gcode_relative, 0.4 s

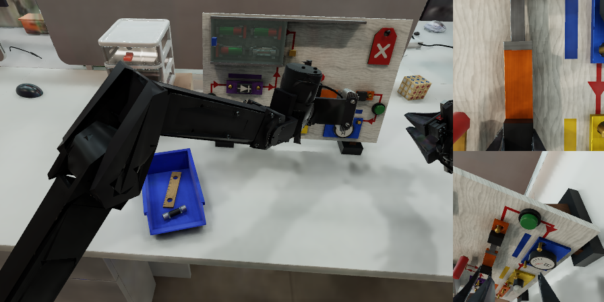R 444 -319 148, 90 37 -23, -4 -46 -89, 33. L 531 -127 155, 89 -39 -23, -25 1 -97, 20. Camera -30 33 483, 74 3 -67, 5 -100 1

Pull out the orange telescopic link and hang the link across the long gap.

T1 G91 G1 X0.0 Y0.0 Z0.0 A0.0 B0.0 C0.0 S33.5
T2 G91 G1 X3.0 Y0.7 Z-1.5 A-0.3 B0.0 C-1.0 S7.9
